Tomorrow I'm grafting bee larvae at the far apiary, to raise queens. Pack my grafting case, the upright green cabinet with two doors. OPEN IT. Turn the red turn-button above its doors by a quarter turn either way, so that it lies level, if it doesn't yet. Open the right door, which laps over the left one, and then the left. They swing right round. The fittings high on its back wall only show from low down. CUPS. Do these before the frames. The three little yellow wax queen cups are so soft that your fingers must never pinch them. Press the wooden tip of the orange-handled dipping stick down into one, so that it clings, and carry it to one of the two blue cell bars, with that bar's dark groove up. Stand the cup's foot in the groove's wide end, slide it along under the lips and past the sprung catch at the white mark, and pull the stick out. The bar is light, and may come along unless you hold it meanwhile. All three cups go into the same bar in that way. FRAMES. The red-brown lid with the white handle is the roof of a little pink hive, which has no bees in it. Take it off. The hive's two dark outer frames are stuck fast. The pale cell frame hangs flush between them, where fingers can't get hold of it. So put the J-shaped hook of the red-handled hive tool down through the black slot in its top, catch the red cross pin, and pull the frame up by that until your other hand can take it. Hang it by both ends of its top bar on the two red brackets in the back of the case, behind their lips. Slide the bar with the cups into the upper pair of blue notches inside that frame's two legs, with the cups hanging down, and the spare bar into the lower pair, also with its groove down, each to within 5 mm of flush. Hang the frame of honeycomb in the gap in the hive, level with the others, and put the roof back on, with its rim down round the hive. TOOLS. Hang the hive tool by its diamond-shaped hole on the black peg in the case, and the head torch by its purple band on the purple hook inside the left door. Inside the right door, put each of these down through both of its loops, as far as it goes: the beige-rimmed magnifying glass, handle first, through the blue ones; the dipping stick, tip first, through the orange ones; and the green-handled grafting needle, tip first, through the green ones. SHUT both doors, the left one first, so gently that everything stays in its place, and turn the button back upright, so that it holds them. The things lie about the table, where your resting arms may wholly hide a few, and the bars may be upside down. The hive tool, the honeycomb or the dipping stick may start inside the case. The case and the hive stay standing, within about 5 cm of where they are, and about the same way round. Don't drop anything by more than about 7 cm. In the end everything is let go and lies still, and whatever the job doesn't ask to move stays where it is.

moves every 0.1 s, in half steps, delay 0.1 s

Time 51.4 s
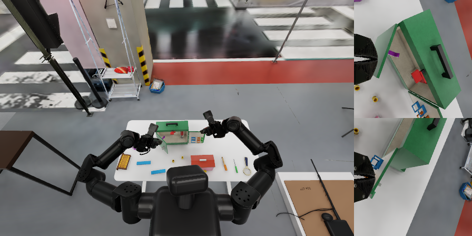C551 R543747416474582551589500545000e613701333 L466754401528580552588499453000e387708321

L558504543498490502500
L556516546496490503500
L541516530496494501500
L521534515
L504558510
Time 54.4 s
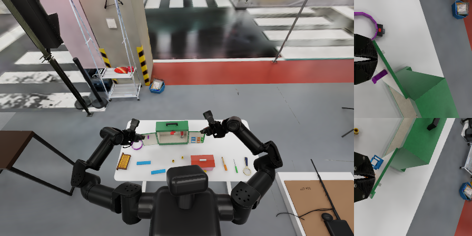C551 R543747416474582551589500545000e613701333 L430763415523583551591499459000e382704314

L497424494
L495470505
hold
hold
R479516485500490500514 L501502496497500496514
R459532470500480498508 L507504491497502492509
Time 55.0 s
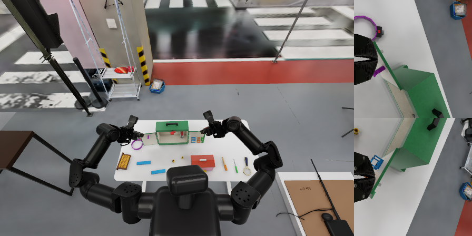C551 R542748416474582551589500546001e613701333 L430752413524582552591499459001e381701314

R449540460498474498507 L506504489496502490507
R447538460498472498506 L504506487496502490507
R449540460498474498505 L506506487494504491507
R449538460498474498500 L506508487495504493505
R449540458498474498508e492506503 L506506489496502490509e492486489
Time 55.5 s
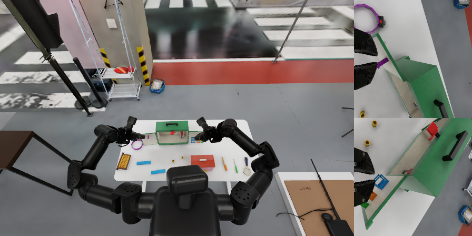C551 R531757407465583543577499564011e611705333 L433753410532582548590490457013e380700312

R447540458498474498507e493502505 L504506489496502490508e492484487
R451540459500474498506 L504506485495504493506
R449538462500474498509 L506504489494504491510
R449540458498472498507 L505504491496504490508
R449540458498472498505 L503506491496502490506
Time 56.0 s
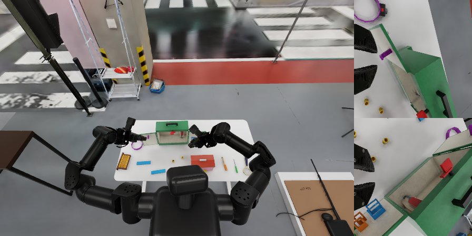C551 R518766398457584534560498580021e608707335 L435754407541580543586480454024e379698310

R451540457498474498508 L504510487494502491510
R446540456498474498507 L506510487494502491508
R449540458498474498505 L504508487495502493506
R449540458498474498509 L504508487494504491510
R449538460500474498507 L504508487494504491508
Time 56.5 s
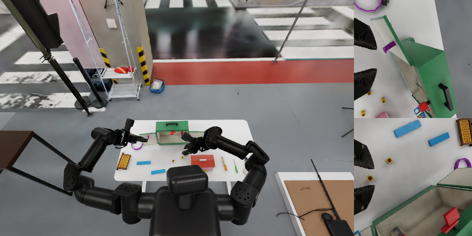C551 R506776388452585522539499592031e603710338 L438755404550578538583471452036e378698308

R451538459498474498505 L502510489494502491506
R451538459498474498508 L504508489496502490510
R451540461500474498507 L504508487496502490508
R453538459500474498506 L506510487495504493506
R455540459497474496509 L506510487495504493510
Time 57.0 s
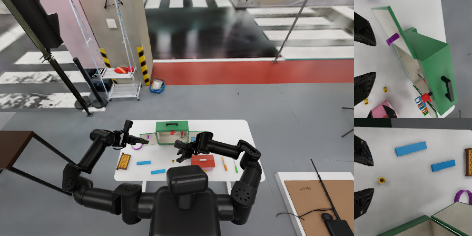C551 R493785378449585510517499599041e597711341 L440756400557575534578462450048e378698307

R453540461497474496507 L508508489494504491508
R456536465500476498505 L504508489494502491506
R474524478500486498500 L501506494497500494500
R479518483498488498507 L501506494497500496508
R477518483500486500507 L503504493497502494508
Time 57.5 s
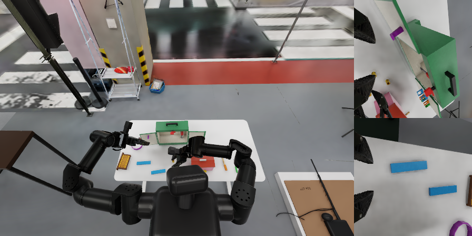C551 R484793370450586500498500600049e589712345 L441758398563572529574456450057e378698306

R477518481500488500505 L503504493497502494507
R483516484500490498500 L500506498
R484512488500492498500 L500504498498500498500
R488510490500494498500 L500504498
R489510492500494500500 L502504498499500496500
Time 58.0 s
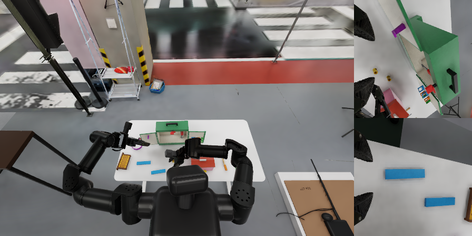C551 R479797367450587495489500599055e584713347 L442758397566570527572452450065e378699306

R489508492500494500500
R491508491498494500500 L499504496
R489506492 L499502496498502498500
R495506497
R497502496
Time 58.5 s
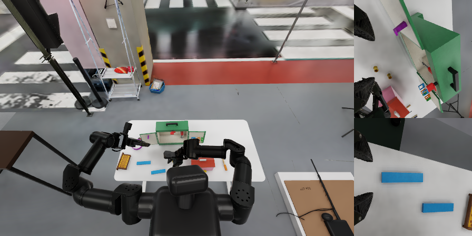C551 R477798365450586492485500599055e582713347 L443758396567569526570450449065e378699306

R500502498
hold
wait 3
R483526497500500498489
R473546496500500498489
R472546490500500500492
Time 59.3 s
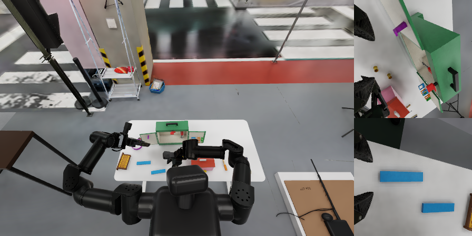C551 R475801365451587493485500599050e580714347 L443758396568569526570450449065e378699306

R481538497500502500492
R483530497500500500494
R485526496
R488520498
R494512499
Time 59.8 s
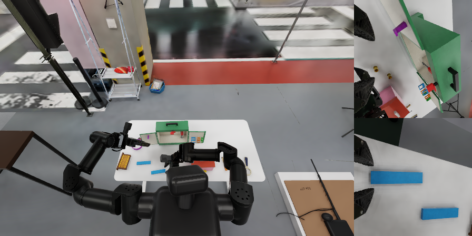C551 R470810364451587493485500599040e574719346 L443759396568569526570450449065e378699306

R496510499
R494512499
R491512497
R492512499e491518491
R492514499e491518491
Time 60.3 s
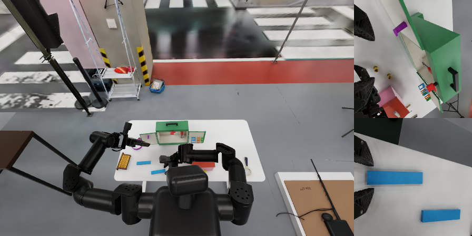C551 R469812364451587493485500599040e572721346 L443759396568569526570450449065e378699306

R493508497
R496500499500500500460
R498500500500500500460
R500502498500500500469
R504504499500500498476
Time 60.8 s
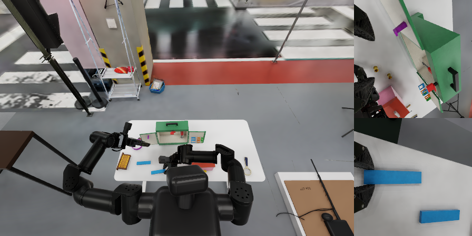C551 R467813364451587493485500599026e571723345 L443759396568569526570450449065e378699306

R504504499500500498476
R502504500498500500476
R502504500
R504504499
R504504497
R504504497
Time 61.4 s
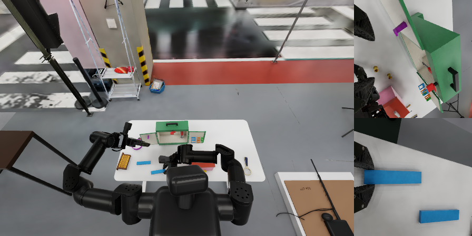C551 R467813364450586493485500599026e571722345 L443759396568569526570450449065e378699306

R504504499
R504504499
R504504499
R504504499
R506474499504500499490 L506498497499500496500
R508444501506500501490 L511498492497502492500
R499432506507498505490 L509500491495504493500
R499436516518494509490 L509502491494504491500
R509444517528492510490 L515496490496504486500
R515448516534490511490 L514498488494504487500
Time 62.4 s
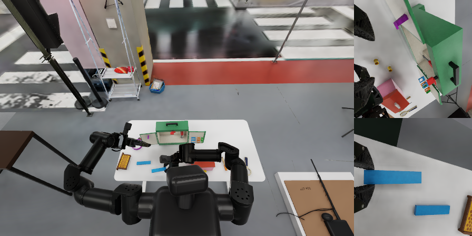C551 R470803365449586500484490598026e577718346 L445757394573564522565444449065e378700307

R516454514534488513490 L514502486492504489500
R518456511534488513490 L516500485494506489500
R518456513534488513490 L516498487494506487500
R516456510534488513490 L514500488494504487500
R518458513534490511490e551490478 L514500486494504487500
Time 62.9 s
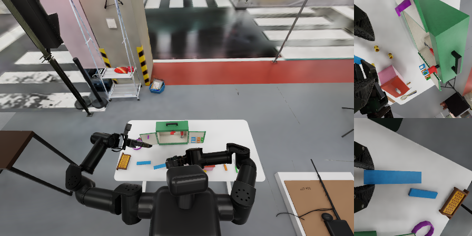C551 R475792370440577522478458588026e591714343 L449756390581556515555434449065e379701308

R518458509534488511490e549492476 L514500486494506487500
R518458509534488513490 L514502488494506487500
R520460509534488513490 L516500487494504487496
R520458513534490511490 L516500487494504489500
R520460513534490511490 L516498485492506487500
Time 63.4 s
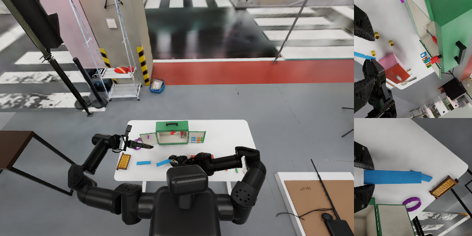C551 R480782374430560538476430567026e603711337 L453755387588547508544425450063e380704309

R518458511534488513490 L516498485494506487500
R522462513534488511490 L514498488494504487500
R523462515534490511490 L514500488494504487500
R523462515534490511490 L516502487494504489500
R523462515534490511490 L516500485494506489500
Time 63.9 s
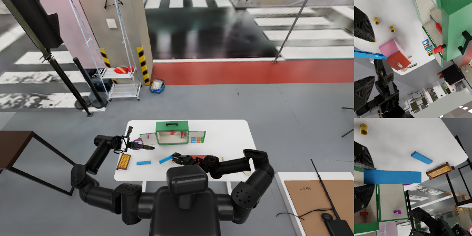C551 R486772377421538547479410539026e612707332 L457754384593536501533418453061e381706311

R523462517534490511490 L516498485494506487500
R523462517534490509490 L516500487494504487500
R523462519536490508490 L514500488494504487500
R521462519536490510490e514504484 L516500485492506487500
R523464519534490511490e512506484 L516500485492506487495
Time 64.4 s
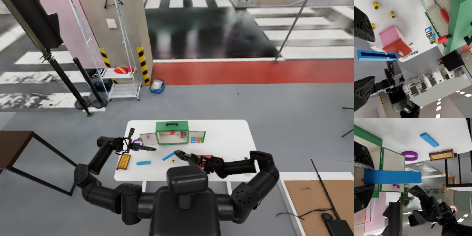C551 R491762381413515548486401506026e616705328 L461753380597525495520412456061e383709312

R523462519534492511490 L516498487494506487495
R514476514521496507490 L509500494497502492500
R512480510517496505490 L509502492497502494500
R511474508521492507490 L509500491497502492500
R514476512521494507490 L509502491497504492500
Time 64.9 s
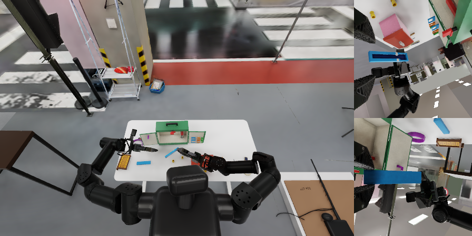C551 R495755383410497544495402482026e618706326 L464752378598516491511409459057e384712314

R508486509513496504490 L505502495
R503488506511496502490 L506500497497500496500
R503484504511496504490 L506498497497500496500
R505484505511496504490 L505500495497502496500
R503484504513496504490 L505500495497502494500
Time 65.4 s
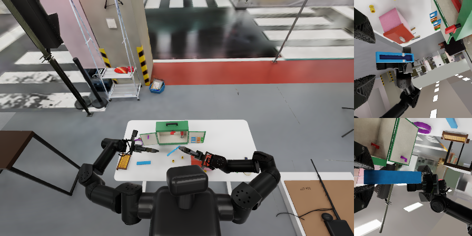C551 R498752385409488540499405470026e617706326 L466752376599512489507408461057e385713314

R503482506513496504490 L505500495
R503482506511496502490 L505500495497502496500
R501488504506498501490 L503500495
R499490504
R496492503
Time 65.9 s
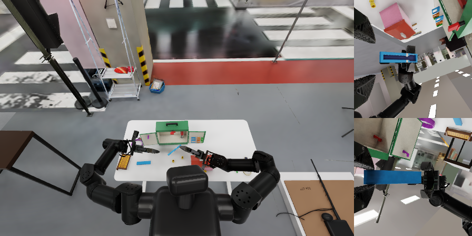C551 R499749386408484537501407463026e617706327 L467752375599509487503407463057e386714315

R496492503
R496492501
R496492501
R496496501
R498496500
hold
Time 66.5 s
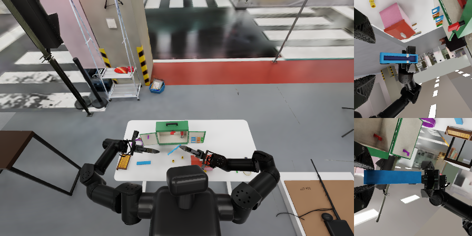C551 R499749386408484536502407462026e617706327 L467752375599509487503407463057e386714315

hold
hold
hold
L524504498500500500485
L542506495502502500485
L549504490500504498488
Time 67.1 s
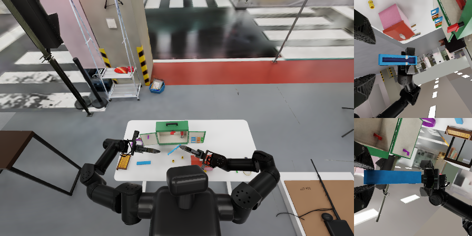C551 R499748386408483536502408462026e617706327 L469753376599509487504407462050e386715315

L539504492500504498495
L527504494
L523504494
L521502495
L521500495
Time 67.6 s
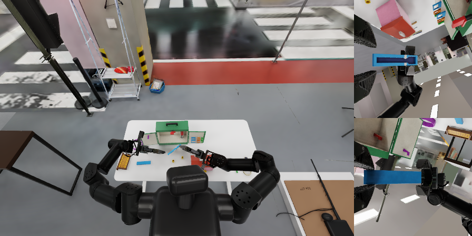C551 R499748386408483536502408462026e617706327 L477754375599509485503407462042e388718316

L519500495
L519500493
L517502495
L515500495
L510500496500500500475
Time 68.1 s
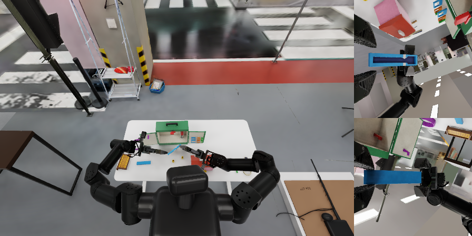C551 R499748386408483536502408462026e617706327 L480754374599509485503407462042e389719317

L506500497500500500475
L504500497500500498480
L502500498500500500492
L502502498500502500492
L502502498500502500492
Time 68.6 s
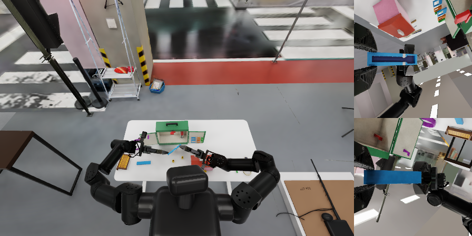C551 R499749386408484537502407462026e617706327 L481754374599508486502407462025e389719317

hold
hold
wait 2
R498500500500500500505
hold
hold
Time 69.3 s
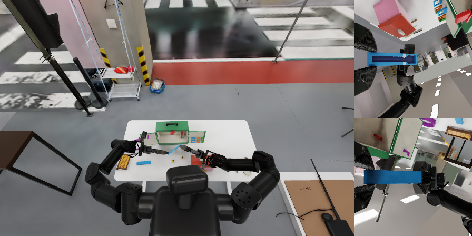C551 R499749386408484537501407462026e617706327 L481754374599508485502407462025e390719317

hold
hold
R500500498500498500515
R500500498500498500515
R500500500500500500512
R502502502500502500505
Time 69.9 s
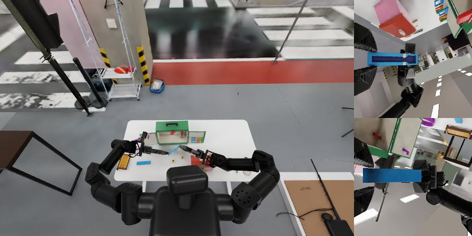C551 R499748386408483536502408462037e617706327 L482754373598509485502407462025e390719317

hold
hold
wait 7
R525504490
R548510482
R563518478499500496500 L500498500
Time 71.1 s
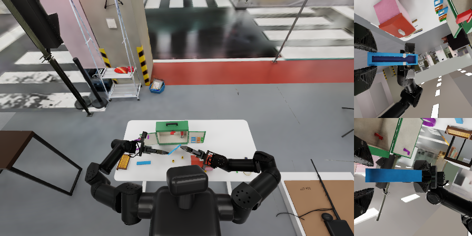C551 R502749385408483536502408462040e619705325 L481754373598508485502407462025e390719317

R565520475499500492500
R562516480501502492500
R560518480499506482500 L498506502505500503490
R564520480499508472500 L497514505507502505490
R543508489499504482500 L498510502505502503490
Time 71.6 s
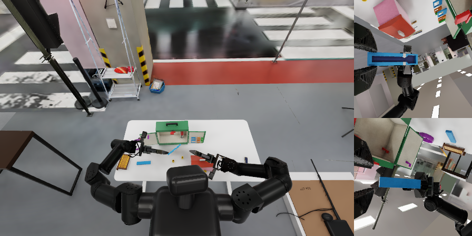C551 R518754379408494539490408462040e627700313 L481755374598510485504408460025e390719317

R541508489499504480500 L498524511514504510490
R552518485499506470500 L493542517525506518490
R543510491501506480500 L498524511518504511490
R539508490501506482500 L499524508518506509490
R552520483499506472500 L494542515525506516490
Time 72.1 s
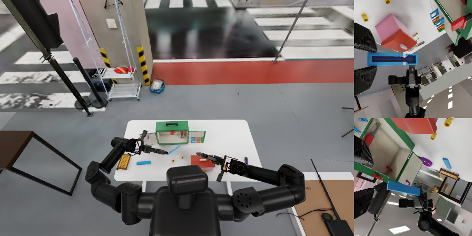C551 R530758376411514543469412464040e634694299 L479762377596523485511416447025e390718318

R541512491501506480500 L498528511516504512490
R539510492501506480500 L497528509516506512490
R552522485499506472500 L494540515525508516490
R541512493501506480500 L499526508518506511490
R538512494501506480500 L499528508516504512490
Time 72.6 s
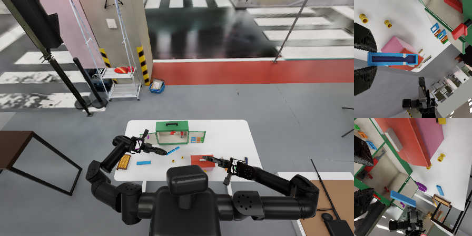C551 R543764373419534548448421467040e637691285 L477771381592538486519429432025e390718319

R550522486501506471500 L495540517523506517490
R541514491501504480505 L496530511518506513490
R539516492501504480505 L498528511518506511490
R553526489501508471500 L494538515523506517490
R541520491501506480500e498484478 L497530509516504514490
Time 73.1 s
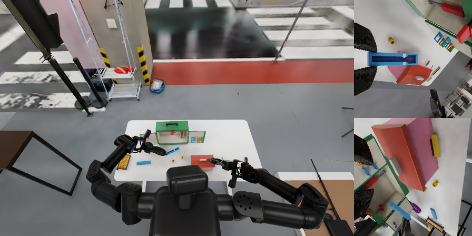C551 R554770370431551552430435470043e637690275 L475779386585551491524446419025e390718319

R537520490499504480500e500482486 L497530507516506512490
R550534486499506472500 L492540513523506517490
R541526487501506480500 L495534509518504513490
R538528486499504480500 L497532507516506512490
R550536484498506472500 L492542511521506515490
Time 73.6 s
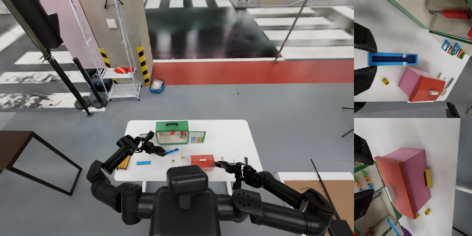C551 R566777367446563555416452474044e636687269 L473787390578563498527464410025e390719318

R541528487498506478500 L497534507516504512490
R537528488501504480500 L499534504516506512490
R548540486500506474500 L494540511523506517490
R542536485496506478500 L497534507516506514490
R538534486499506480500 L498534502514506512490e505516491
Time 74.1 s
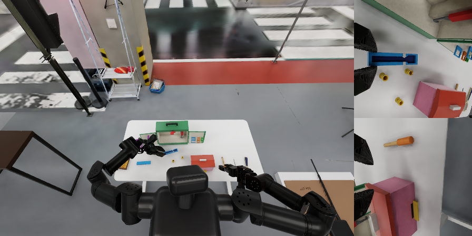C551 R579786364466574558406472480044e636687267 L471796394569572508526485405025e390720317

R542536485500506478500 L497536509516504512490e507518491
R536538482497504480500 L503534504513504508490
R516520489498502488500e502494514 L504520499507504505490
R515518493498502490500 L504518497
R519518493498502490500 L502520500502500502490
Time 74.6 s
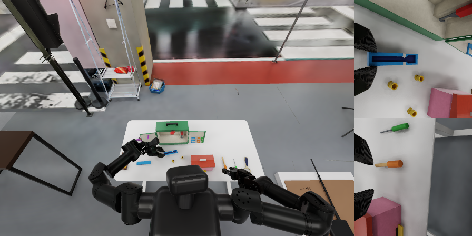C551 R588793361481579558402488484044e636686268 L470803396563576514524498403025e391723316

R519518495500502490500 L502520498
R515516495500502490500 L501518494
R509514494499500494500 L501516496
R509512494499500494500 L502516498
R511512494 L502514498500500502490
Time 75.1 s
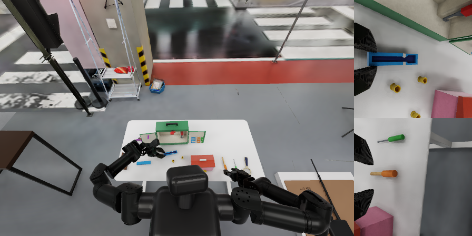C551 R592797360489580559401496486044e636686270 L469806397563576515524499403025e392724316

R507512495499500496500 L502514498
R510512496499502494500 L503512495
R504508497 L503510495
R500504498 L501506496
L501504496
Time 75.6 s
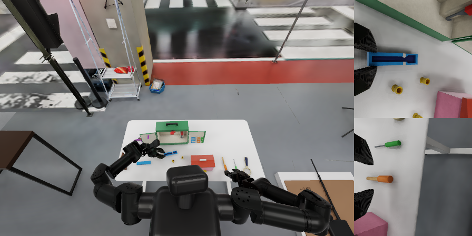C551 R594799360492581559401500487044e636687271 L469808397562577515524500403025e393725316

L503504495
L503504495
L502502498
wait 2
L502506498
L500512498
L498514498
